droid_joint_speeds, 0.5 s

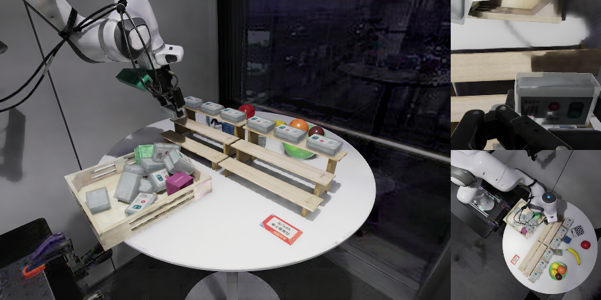R joints 18 14 1 -119 -5 149 23, 617 208 157, 26 5 -96, -3 100 4, 76. Camera 200 -490 453, 60 64 -49, 73 -69 -1

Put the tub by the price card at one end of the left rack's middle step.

[0.11, 0.29, -0.01, 0.38, -0.02, -0.09, 0.07, 0.56]
